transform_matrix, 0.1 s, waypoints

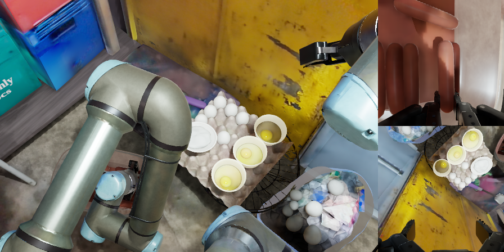R 371 -264 727, 48 -1 -88, -2 100 -2, 87. L 399 177 48, 40 -10 -91, 89 -22 41, 21. Camera -17 16 1232, 46 -3 -89, -4 -100 1
right matrix: -0.879 -0.023 0.476 0.371 -0.029 1.000 -0.007 -0.264 -0.475 -0.020 -0.880 0.727; gripper: 0.087
left matrix: 0.241 0.886 0.397 0.399 0.971 -0.220 -0.098 0.177 0.000 0.409 -0.913 0.048; gripper: 0.021

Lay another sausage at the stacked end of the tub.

left matrix: 0.244 0.887 0.393 0.401 0.970 -0.226 -0.093 0.177 0.007 0.403 -0.915 0.036; gripper: 0.020
